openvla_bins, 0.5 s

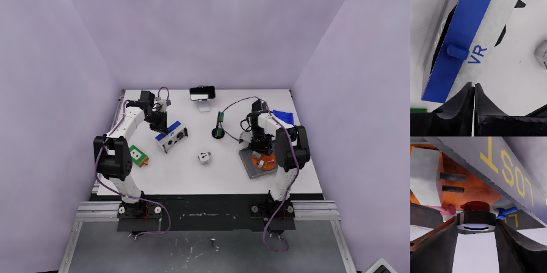R 329 72 1009, 31 60 74, 36 -79 50, 40. L -196 -25 981, 40 22 89, 90 9 -43, 0. Camera 951, 0 -52 -85

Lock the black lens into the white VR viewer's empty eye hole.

102 118 86 131 114 152 0 128 128 128 128 128 128 0
